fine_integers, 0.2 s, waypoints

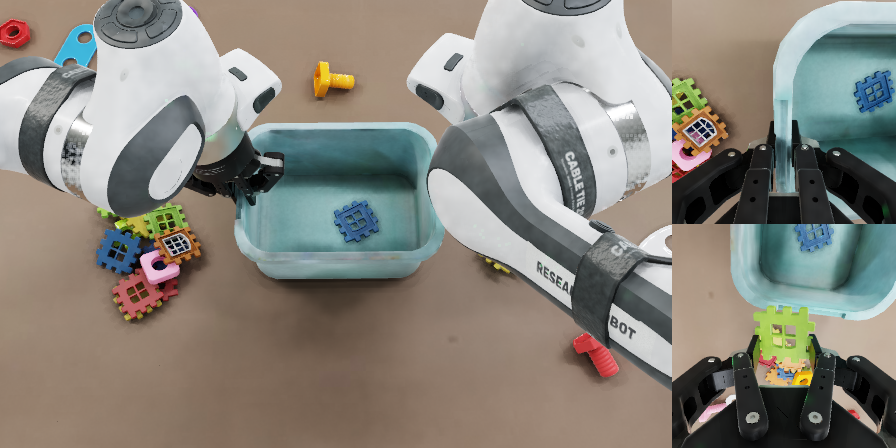R 478 -137 172, 1 -1 -100, 98 20 1, 50. L 489 130 101, 1 -12 -99, 7 -99 12, 14. Camera 150 0 856, 38 2 -93, 6 -100 1
47783,-13662,17170,19843,24203,-8,5009,48893,12984,10072,30186,1069,127,1432

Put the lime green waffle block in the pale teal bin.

49569,-8002,16250,19142,24876,-87,3514,48893,12983,10072,30188,1052,139,12
